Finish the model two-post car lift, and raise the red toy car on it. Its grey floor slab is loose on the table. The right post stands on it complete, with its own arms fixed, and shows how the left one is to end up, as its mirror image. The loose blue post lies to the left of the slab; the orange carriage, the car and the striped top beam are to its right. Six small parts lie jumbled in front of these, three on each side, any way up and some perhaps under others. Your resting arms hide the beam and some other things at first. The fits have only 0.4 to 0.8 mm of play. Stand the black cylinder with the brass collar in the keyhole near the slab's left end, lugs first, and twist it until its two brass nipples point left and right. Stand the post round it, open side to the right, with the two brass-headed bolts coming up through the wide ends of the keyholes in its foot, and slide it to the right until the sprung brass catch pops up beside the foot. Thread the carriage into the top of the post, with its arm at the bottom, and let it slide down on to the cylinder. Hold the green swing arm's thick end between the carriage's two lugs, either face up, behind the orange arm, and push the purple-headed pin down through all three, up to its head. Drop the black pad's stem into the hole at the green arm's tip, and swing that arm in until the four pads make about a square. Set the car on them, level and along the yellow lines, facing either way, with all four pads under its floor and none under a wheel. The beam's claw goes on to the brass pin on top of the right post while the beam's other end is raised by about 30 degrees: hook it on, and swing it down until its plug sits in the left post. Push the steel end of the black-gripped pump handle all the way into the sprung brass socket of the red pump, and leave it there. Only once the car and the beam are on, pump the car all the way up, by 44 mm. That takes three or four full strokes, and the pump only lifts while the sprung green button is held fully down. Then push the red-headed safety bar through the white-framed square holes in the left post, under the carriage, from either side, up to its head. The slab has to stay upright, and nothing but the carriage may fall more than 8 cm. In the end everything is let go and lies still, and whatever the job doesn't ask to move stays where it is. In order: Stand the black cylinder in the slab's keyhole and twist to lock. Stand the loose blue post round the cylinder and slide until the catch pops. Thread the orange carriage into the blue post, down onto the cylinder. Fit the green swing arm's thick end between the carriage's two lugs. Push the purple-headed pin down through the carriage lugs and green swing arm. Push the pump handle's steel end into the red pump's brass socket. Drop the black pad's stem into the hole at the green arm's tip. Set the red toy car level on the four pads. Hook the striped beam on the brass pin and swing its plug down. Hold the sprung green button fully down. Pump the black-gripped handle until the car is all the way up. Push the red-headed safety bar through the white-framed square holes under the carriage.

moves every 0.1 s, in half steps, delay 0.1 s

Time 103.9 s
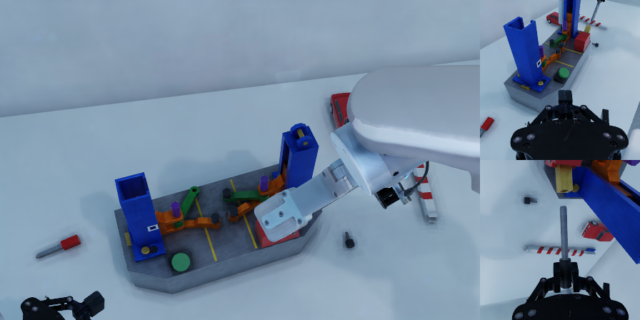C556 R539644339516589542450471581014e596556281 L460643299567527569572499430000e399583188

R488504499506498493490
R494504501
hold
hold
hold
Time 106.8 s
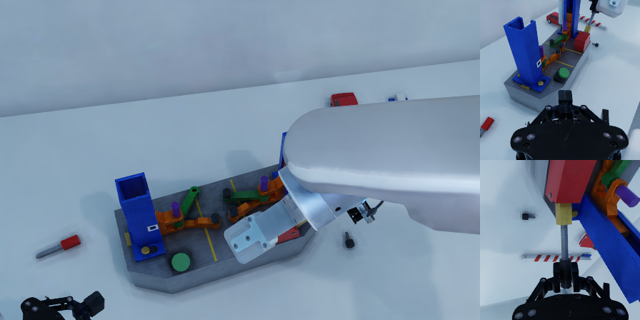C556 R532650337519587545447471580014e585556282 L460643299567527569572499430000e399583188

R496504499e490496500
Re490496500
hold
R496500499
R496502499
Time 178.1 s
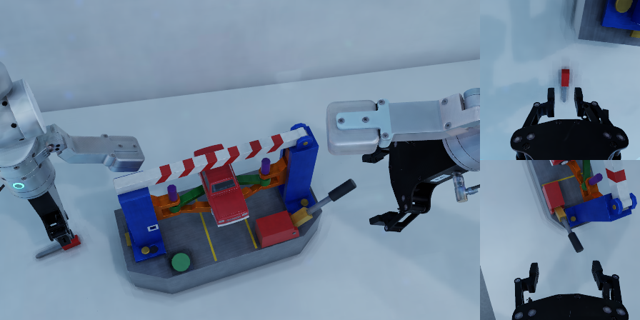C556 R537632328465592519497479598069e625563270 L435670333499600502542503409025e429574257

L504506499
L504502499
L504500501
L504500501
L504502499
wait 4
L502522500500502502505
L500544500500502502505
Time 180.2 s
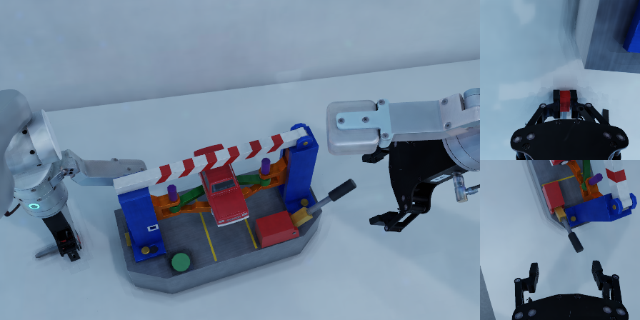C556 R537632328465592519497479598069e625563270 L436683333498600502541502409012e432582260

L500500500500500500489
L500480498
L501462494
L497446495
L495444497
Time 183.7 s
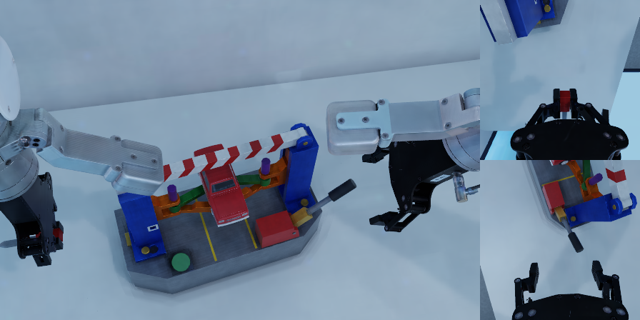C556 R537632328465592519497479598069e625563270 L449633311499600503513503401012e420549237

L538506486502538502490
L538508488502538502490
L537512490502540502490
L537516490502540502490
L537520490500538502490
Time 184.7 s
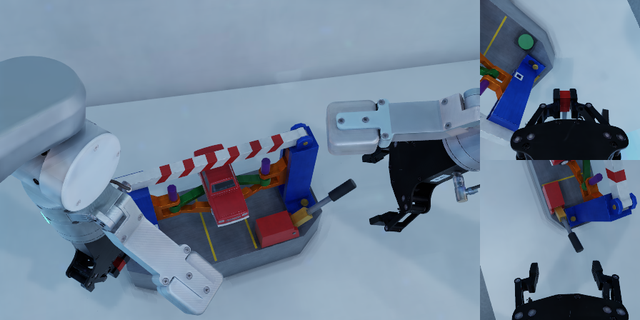C556 R537632328465592519497479598069e625563270 L465640307498600507447505415012e422549241

L527532500499540504490
L527534500499540504490
L526534502499538504490
L526534504500538502490
L521534505500534502490
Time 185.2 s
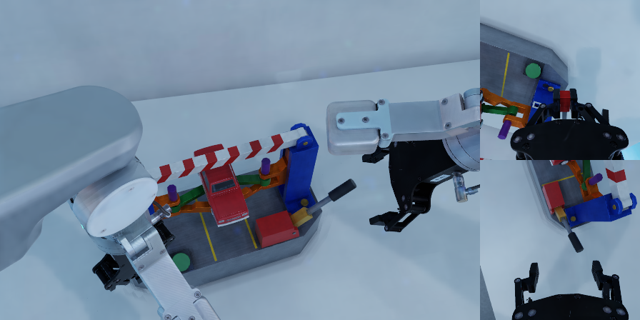C556 R537632328465592519497479598069e625563270 L471648308498600508422504438012e426551245

L516530504500528502490
L514524503500524502490
L508514500500514502490e498518510
L506512499500512502490e496520507
L508514502500512500490
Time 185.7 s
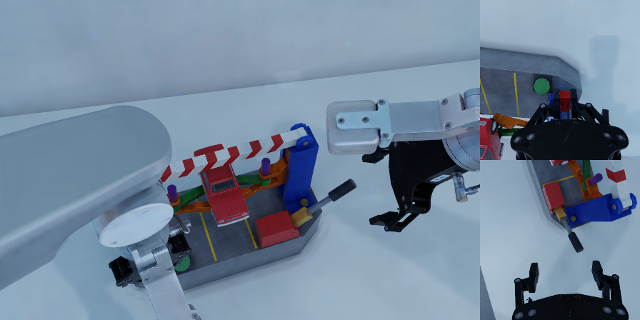C556 R537632328465592519497479598069e625563270 L474653309498600509410502456012e428554249

L510516502500514500490
L510514502500514500490
L510514502500516502490
L506512501500512502490
L504506499
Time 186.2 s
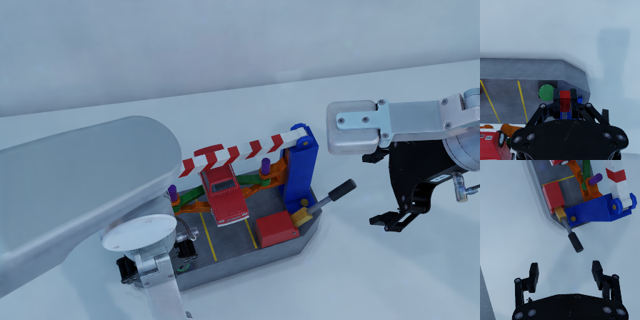C556 R537632328465592519497479598069e625563270 L476657310498600510406501467012e428556251

Le496510501
Le496508501
hold
hold
hold
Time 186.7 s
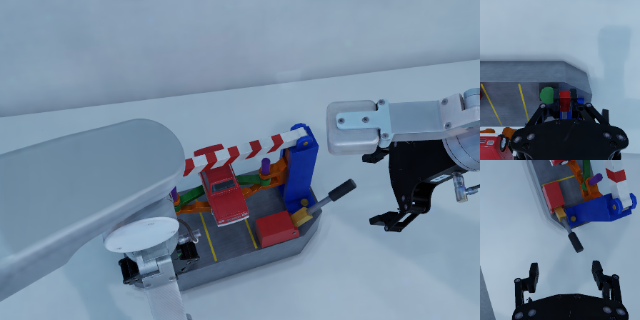C556 R537632328465592519497479598069e625563270 L476657310498600510405501467012e428557251

hold
L499500506
L498498510
L497500512
L497500512
L498502510
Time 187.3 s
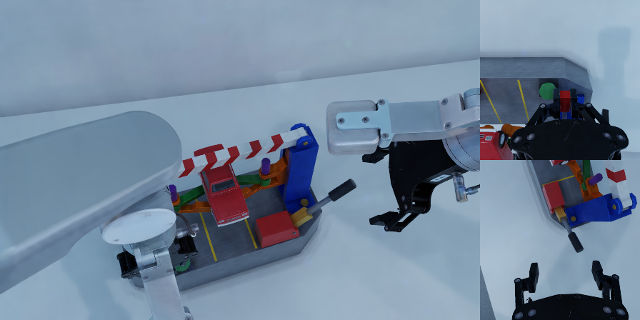C556 R537632328465592519497479598069e625563270 L475657312498600510405501468012e429557252

L500502510
L500502508
L500502508
L501500504
hold
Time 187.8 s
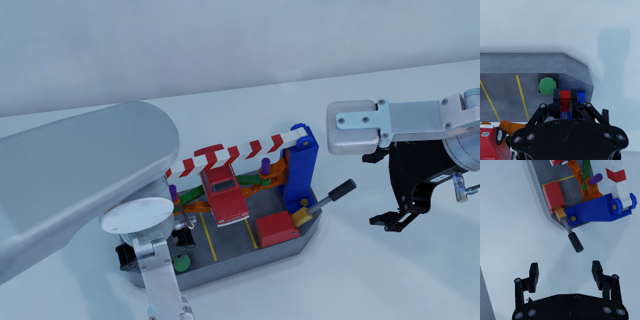C556 R537632328465592519497479598069e625563270 L474657314498600509405501467012e429558252

hold
hold
L498500508
L496500516
L495500521
L493500521
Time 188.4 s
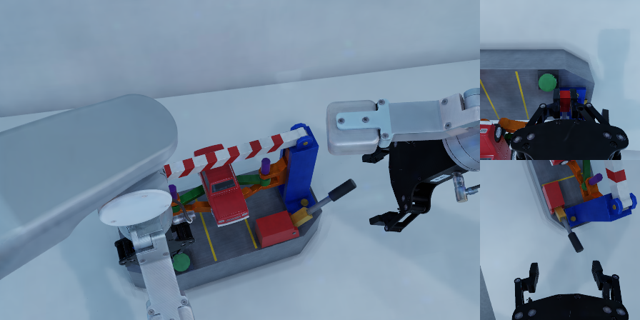C556 R537632328465592519497479598069e625563270 L474657316498600509405501468012e430558253

L494500519
L496500518
L497500514
L497500514
L497500514
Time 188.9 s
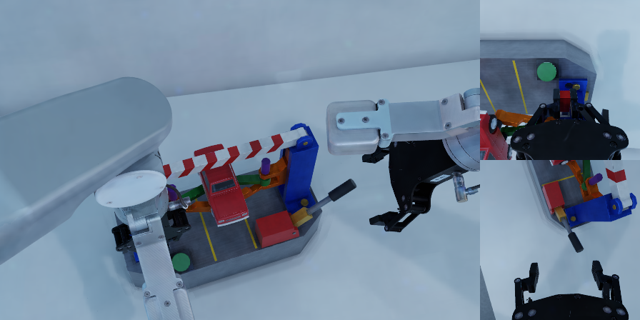C556 R537632328465592519497479598069e625563270 L472657320498600509405501468012e431559255

L497500514
L498500510
L499500504
hold
hold
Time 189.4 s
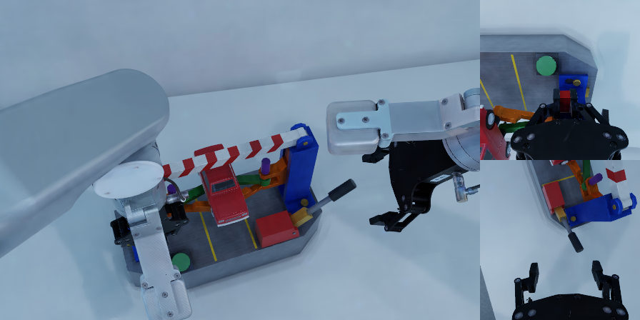C556 R537632328465592519497479598069e625563270 L472657322498600509405501468012e432560255

L502500502502500500514
L502500502502500500511
L500500500502500500509
hold
hold
hold
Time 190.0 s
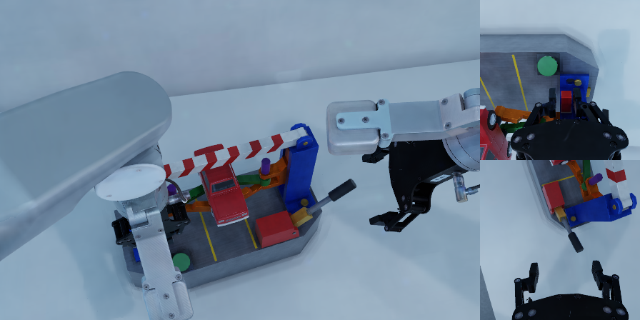C556 R537632328465592519497479598069e625563270 L472657322498599510405501468021e432559255

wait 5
L500482500
L500464498
L499448496500500500521
L497444493500500500521
L482452482500500498535
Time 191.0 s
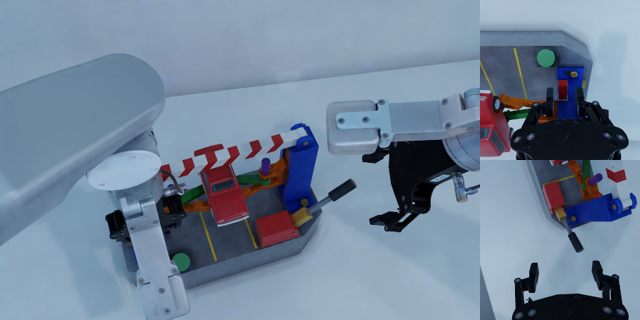C556 R537632328465592519497479598069e625563270 L471649321497599510406500467038e430556252

L471466473500502498524
L468476470500500500515
L475482476
L478486481500500500509
L481490483500500500509
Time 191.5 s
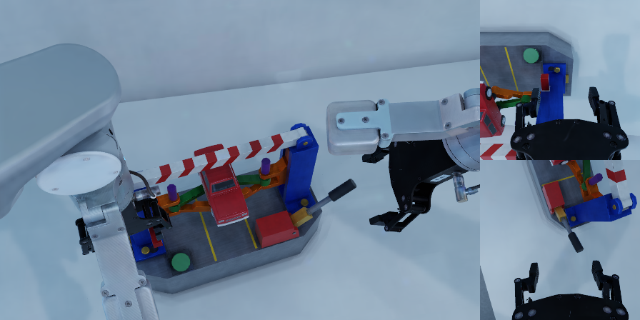C556 R537632328465592519497479598069e625563270 L465643315498599510405501468063e425553246

L485492486500500500506
L488494489
L488494491e496488489
L488494489e496488489
L490492490
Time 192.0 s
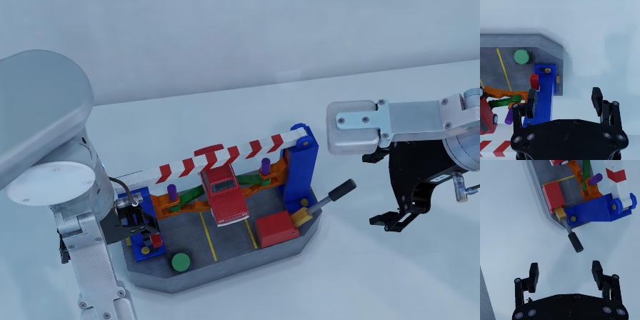C556 R537632328465592519497479598069e625563270 L462641312498599510405501468069e422552242

L494494490
L495498495
hold
hold
hold
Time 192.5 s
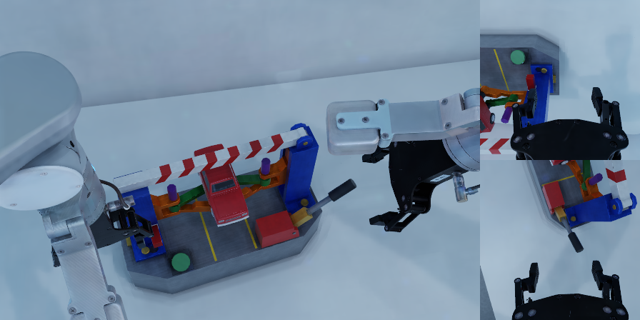C556 R537632328465592519497479598069e625563270 L461640311498599510405501468069e421551241

hold
hold
hold
hold
hold
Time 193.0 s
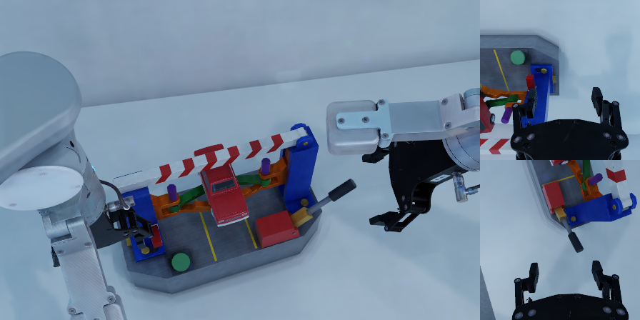C556 R537632328465592519497479598069e625563270 L461640311498599510405501468069e421551241

hold
hold
hold
hold
hold
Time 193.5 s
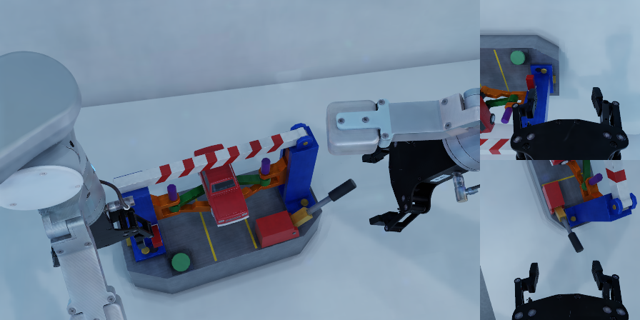C556 R537632328465592519497479598069e625563270 L461640311498599510405501468069e421551241

done
